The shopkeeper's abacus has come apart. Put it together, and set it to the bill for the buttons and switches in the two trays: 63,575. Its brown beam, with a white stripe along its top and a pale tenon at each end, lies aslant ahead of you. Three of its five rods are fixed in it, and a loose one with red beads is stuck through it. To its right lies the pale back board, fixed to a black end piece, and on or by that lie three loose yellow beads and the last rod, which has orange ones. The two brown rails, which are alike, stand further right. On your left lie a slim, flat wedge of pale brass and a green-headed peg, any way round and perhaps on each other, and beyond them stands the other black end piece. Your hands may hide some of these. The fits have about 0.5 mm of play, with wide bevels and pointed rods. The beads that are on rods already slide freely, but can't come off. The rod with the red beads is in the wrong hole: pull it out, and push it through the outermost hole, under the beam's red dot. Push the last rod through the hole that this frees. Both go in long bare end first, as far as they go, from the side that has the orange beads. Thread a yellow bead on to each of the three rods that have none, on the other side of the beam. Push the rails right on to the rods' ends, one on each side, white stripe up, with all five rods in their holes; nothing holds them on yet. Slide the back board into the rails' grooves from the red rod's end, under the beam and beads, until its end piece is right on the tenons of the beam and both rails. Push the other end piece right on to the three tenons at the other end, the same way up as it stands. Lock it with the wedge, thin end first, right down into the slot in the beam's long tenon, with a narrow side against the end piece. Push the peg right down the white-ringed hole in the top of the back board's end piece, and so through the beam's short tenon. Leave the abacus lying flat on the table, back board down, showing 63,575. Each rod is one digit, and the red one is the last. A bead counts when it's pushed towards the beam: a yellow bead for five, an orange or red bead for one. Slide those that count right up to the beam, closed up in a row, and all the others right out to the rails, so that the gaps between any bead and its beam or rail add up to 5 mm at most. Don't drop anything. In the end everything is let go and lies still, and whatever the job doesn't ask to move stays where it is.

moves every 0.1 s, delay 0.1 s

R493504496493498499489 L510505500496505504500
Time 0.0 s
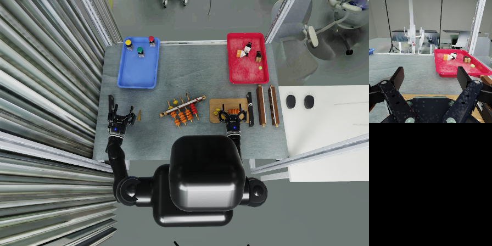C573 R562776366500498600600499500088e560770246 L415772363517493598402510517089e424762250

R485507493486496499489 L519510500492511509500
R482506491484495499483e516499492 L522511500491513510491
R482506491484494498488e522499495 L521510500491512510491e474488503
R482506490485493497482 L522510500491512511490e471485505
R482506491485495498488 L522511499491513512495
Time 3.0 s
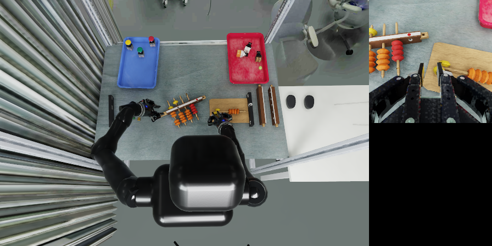C573 R540786354482567572597501524025e572768255 L462798362555578528459496591045e409735292

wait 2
L509509500
L515516500
L515515498
L511513499e506498508
L510513499e506496509
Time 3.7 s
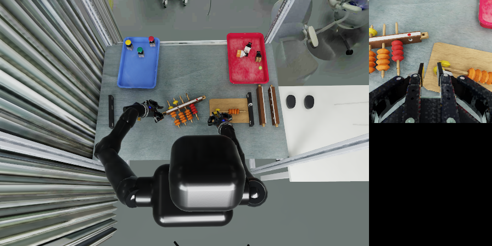C573 R540786354482567572597501524025e572768255 L467803362556578529459496591045e412737294

L508510500
L506507500
L503508500
L501509500
L501509499e503496506
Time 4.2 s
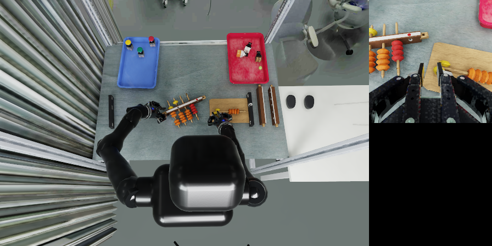C573 R540786354482567572597501524025e572768255 L469807363555578529459496591045e414736296

L502508499e502495507
L499506501
L500506501
L501504500
L501502499
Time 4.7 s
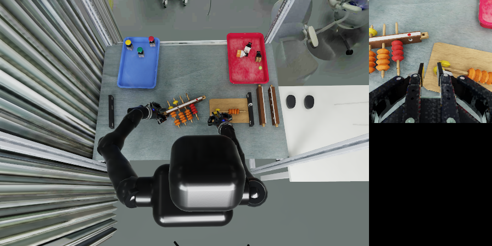C573 R540786354482567572597501524025e572768255 L469810363555578529459496591045e415736297

L501501499500501500460
L501501499500501500460
L500501500500500500470
L500501500500500500480
L500500500500500500480
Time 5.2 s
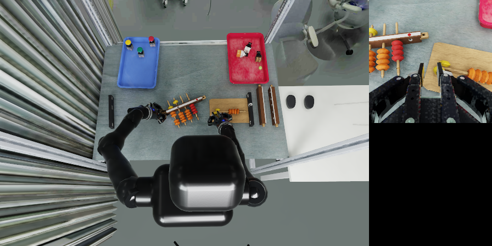C573 R540786354482567572597501524025e571769255 L469810362556578528459496591022e415736297

L500500500500500500480
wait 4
R490506492496500499500 L502501494499503500490
R480511483492500497500 L503501489498506500490
R473513480490499498500 L504500486498508499490
R473513480489499499500 L503500486498508499490
R477512482490500498500e493501505 L502500487499507500490e496490506
R480510485492500498500e497500507 L502500489499506500490e497489507
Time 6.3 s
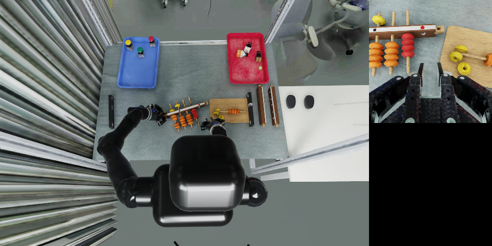C573 R529793344485579559597501523025e566769255 L471810357560578520470499595022e415735298

R485508488494499498500 L501500491499505500490
R491504494497500499500 L500500495
R492504495497500500500 L499500497
R492505493496500499500e504499507 L499500498e500492506
R492504493497500499500e507498508 Le500490507
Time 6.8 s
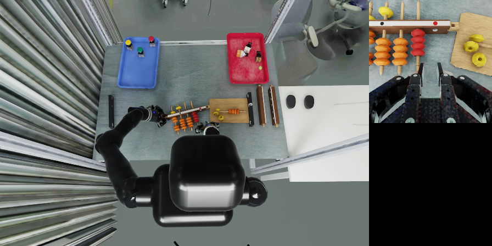C573 R524795340487584552597501523025e564769257 L472810355561578517473500596022e414732300

R495503496498499499500
R495504496497499499500
R495504496
R494503496498500500500
R495503495497501500500e505498507 Le501491507
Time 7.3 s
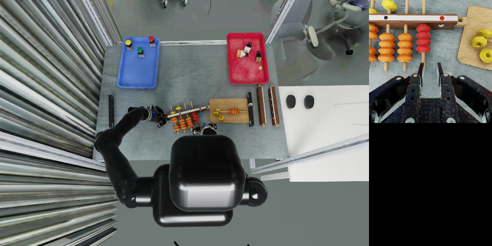C573 R521797338487586549597500525025e565769260 L472810355560578517474500597022e414730301

R497503496e508498509 Le502490508
R500501500
hold
hold
hold
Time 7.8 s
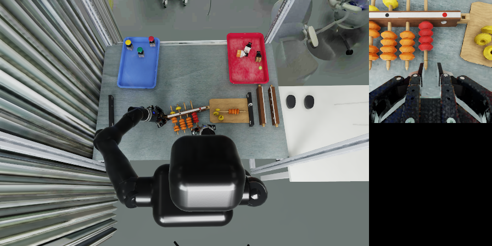C573 R520797337488587548597500524025e567768262 L471810355560578517474500597022e414728302

hold
hold
hold
hold
R496510503
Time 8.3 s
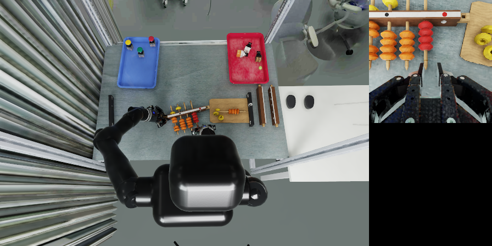C573 R520797337488587548597500524025e566769262 L471810355560578517474500597022e414728303

R493518506
R494514504
R495511503
R495512503e503499506
R496511502e505498507
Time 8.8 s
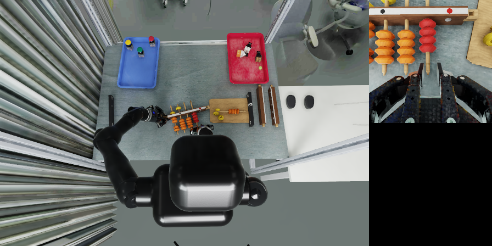C573 R517805339488587548597501523025e565769262 L471810355560578517474500597022e414728303

R500506502
R500505501
R500506501
R500507500
R499506499
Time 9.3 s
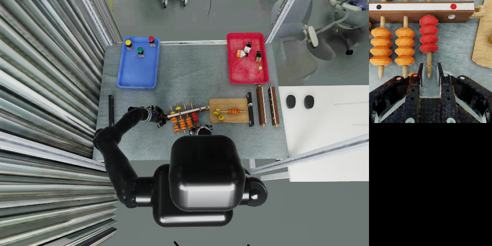C573 R517808340488587548597500524025e566768264 L471810355560578517474500597022e414728303

R499506499e506499503
R499506499e506498504
R502503501
hold
R500500500501500500475
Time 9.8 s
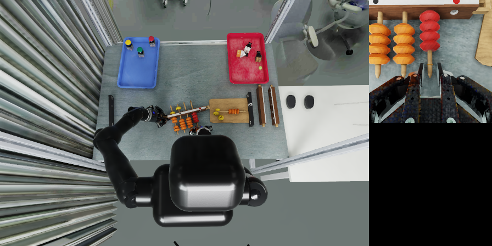C573 R517810339488587548597500524025e567768264 L471810355560578517474500597022e414728303

R500500500501500500475
R500501499500500499488
R500500500500500500491
R500500500500500500491
R500500500500500500491
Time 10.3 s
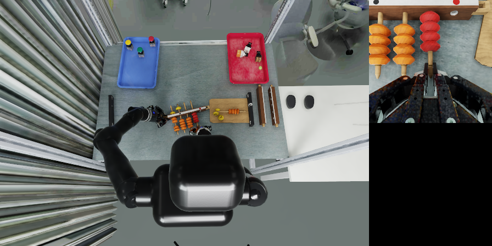C573 R517810340488587549597500524009e567768264 L472810355560578517474500597022e414728303

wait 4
R501499495498500500491
R502498490497500499491
R504498483
R505499478
R506500474
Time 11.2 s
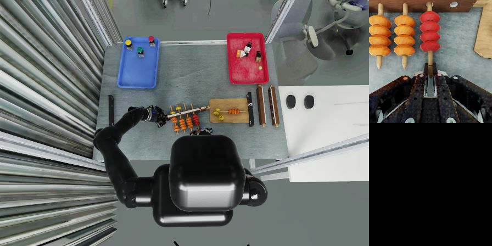C573 R519809333489588546597500524009e569768260 L472810355560578517474500597022e414728303

R506500473
R506500473
R506501473
R507501474
R508500476
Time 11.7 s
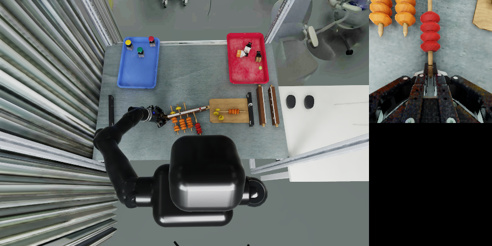C573 R522809320489588546597500524009e575768251 L472810355560578517474500597022e414728303

R505500486
R509500498
R514499504
R515499505
R511499504
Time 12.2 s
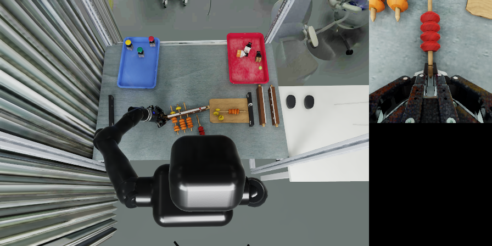C573 R528810317489588546597500524009e580767246 L472810355560578517474500597022e414728303

R509499504
R508499504
R507499503
R506499503
R506499503
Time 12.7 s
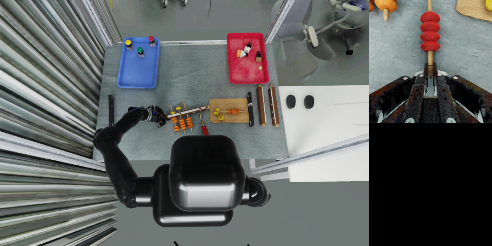C573 R532810319489588546597500524009e583766247 L472810355560578517474500597022e414728303

R506499503
R503499502
R501499502
hold
hold
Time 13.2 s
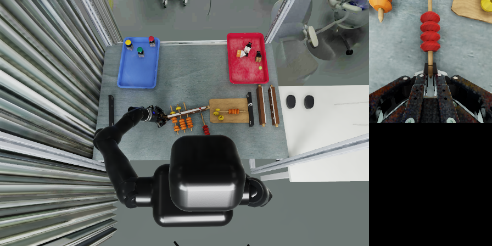C573 R533810319489588546597500524009e584765247 L472810355560578517474500597022e414728303

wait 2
R499498503
R498497505
R498497505
R498499505
R498500506
R498500507
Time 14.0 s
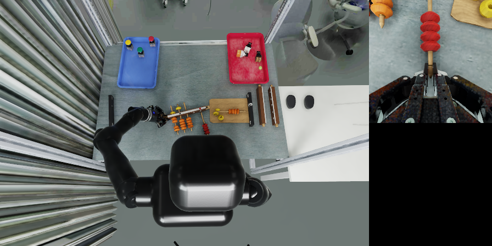C573 R532809321489588546597500524009e583766249 L472810355560578517474500597022e414728303

R498500507
R498500507
R498500507
R498499505
R498499505
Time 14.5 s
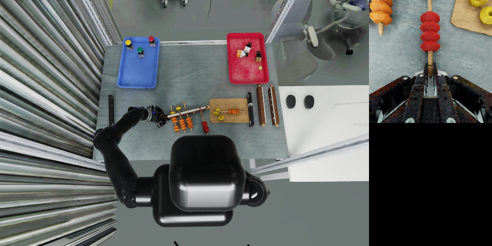C573 R532809325489588546597500524009e582766251 L472810355560578517474499597022e414728303

R498500507
R498500507
R498499507
R498499507
R498499508
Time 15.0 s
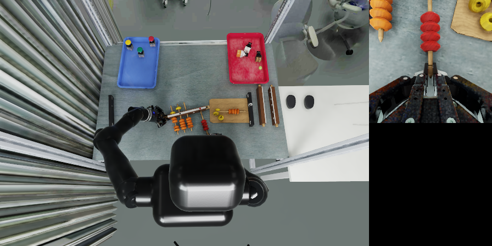C573 R531809328489588546597500524009e581766254 L472810355560578517474499597022e414728303

R498500508
R498500507
R498500507
R498499507
R498499507
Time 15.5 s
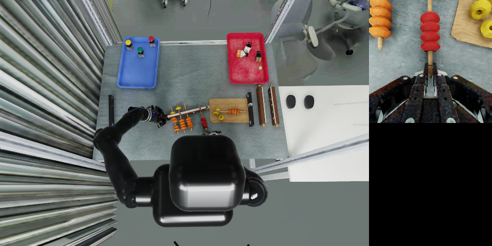C573 R530809331489588546597500524009e579766257 L472810355560578517474499597022e414728303

R498499507
R498500507
R498500507
R498499507
R498499507
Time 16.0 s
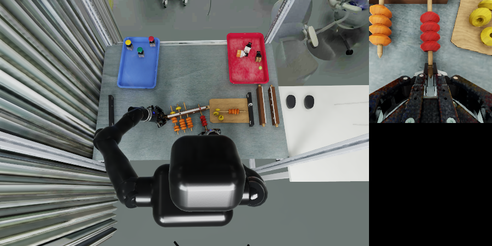C573 R529809335489588546597500524009e578766260 L472810355560578517474499597022e414728303

R498500508
R498500508
R498499507
R498499507
R498499507
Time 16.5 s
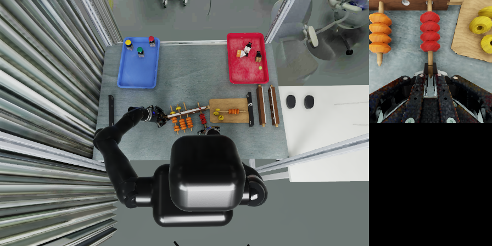C573 R528809338489588546597500524009e576766263 L472810355560578517474499597022e414728303

R498499507
R498500508
R498500508
R498499507
R498499507
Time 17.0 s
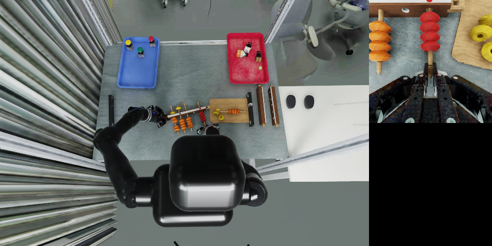C573 R528809341489588546597500524009e575766265 L472810355560578517474500597022e414728303

R499499504
R499499502
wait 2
R500499500500501500516
R500499500500501500516
R500482499499500500512
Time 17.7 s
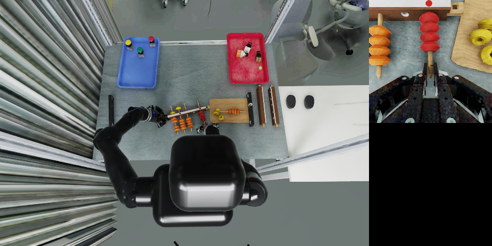C573 R527809342489588546597500523022e575766267 L472810355560578517474500597022e414728303

R500466498
R502464503501498500500
R504471503501495500500
R508484507501488500500
R511495511500483499500
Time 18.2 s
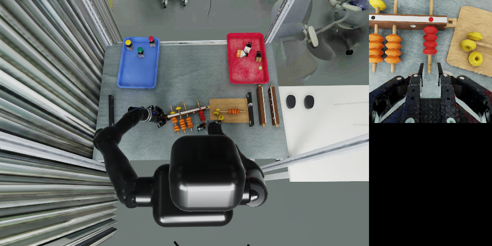C573 R528795343484588544594501534024e579763271 L472810355560578517474500597022e414728303

R515500513500483498500
R514500513500483499500
R515501512500483498500e524482515
R515500513500482498500e522481517
R515500513500482498500
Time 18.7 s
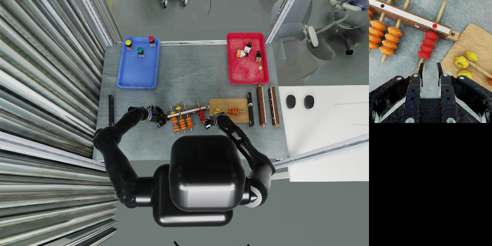C573 R533795349471589535577500564024e590756278 L472810355560578517474500597022e414728303

R515500513500483498500
R514501513500482498500
R514501513500482498500
R514501513499482498500
R513501513499482498500
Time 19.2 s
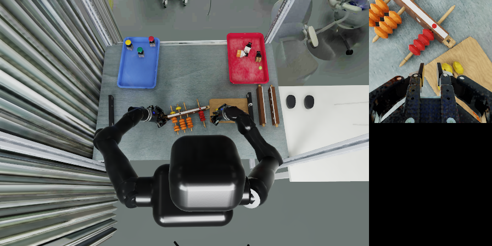C573 R539795354463590524552499585024e595747286 L472810355560578517474500597022e414728303

R513500514500483499500
R513500513500483499500e509464529
R509500508500491498500e512467522
R514498509501491496500
R508500507500488499500
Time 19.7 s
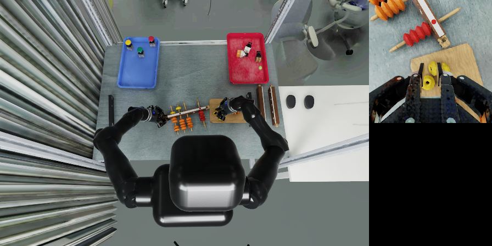C573 R542796359456589510524501597024e597732300 L472810355560578517474500597022e414728303

R516499511500489496500
R512498508501494496500e494461523
R510498508501494496500
R506500505500493499500
R508500507501492498500
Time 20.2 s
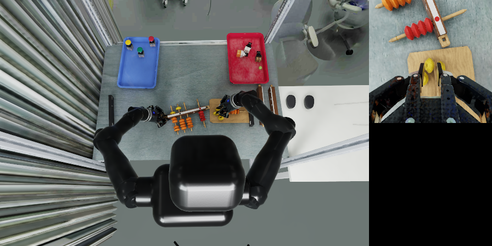C573 R545796362457590505512500599024e595713311 L472810355560578517474500597022e414728303

R508500506500492497500
R507500506500492497500
R505499505501495497500
R504501501501498497500
hold
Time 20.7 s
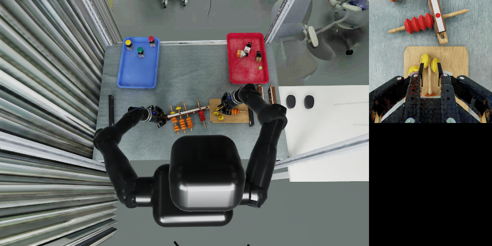C573 R547796364458591500500500600024e584704318 L472810355560578517474500597022e414728303

hold
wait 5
R509509501500501500500
R516516501500502500500
R513515499
R509512499
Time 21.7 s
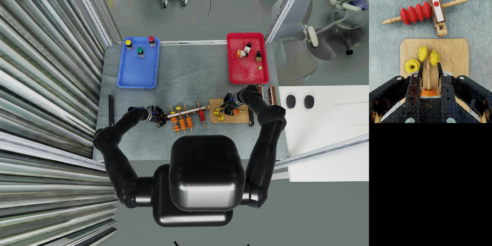C573 R552800365459591502502499600024e584706318 L472810355560578517474500597022e414728303

R508512500499501500500
R508512499
R505509499
R501508499
R499508498
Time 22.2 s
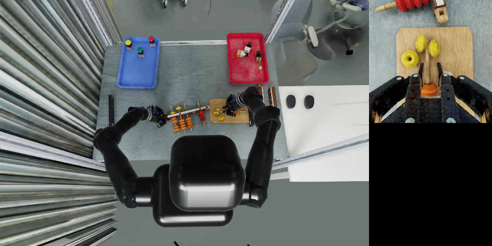C573 R556805365459591502503499600024e581711318 L472810355560578517474500597022e414728303

R499508498
R499507499
R499507499
R499507499e491504502
R499505499
